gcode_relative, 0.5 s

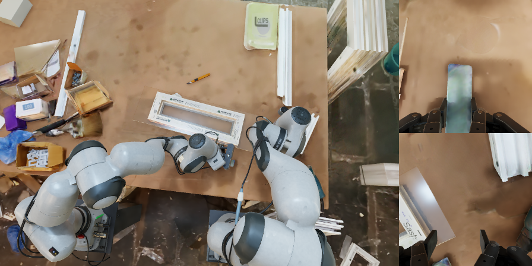R 432 -495 169, -1 1 -100, -61 -79 0, 66. L 331 -295 22, -8 -40 -91, -98 19 1, 35. Camera 172 -177 1253, 24 1 -97, 8 -100 1

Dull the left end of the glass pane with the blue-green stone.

T1 G91 G1 X0.0 Y0.0 Z0.0 A0.0 B0.0 C0.0 S65.8
T2 G91 G1 X-0.1 Y0.0 Z-1.9 A0.0 B0.0 C0.0 S0.4
